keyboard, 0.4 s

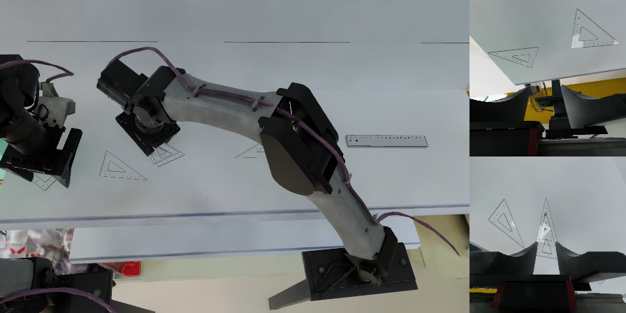R -145 672 376, -28 92 28, 70 -1 71, 42. L -341 629 270, -1 100 7, 99 2 -15, 71. Camera 713, 5 89 46, 100 -5 0

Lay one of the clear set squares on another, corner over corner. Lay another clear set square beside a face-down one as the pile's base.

R> a9 f10 w11 k1 l1 x4
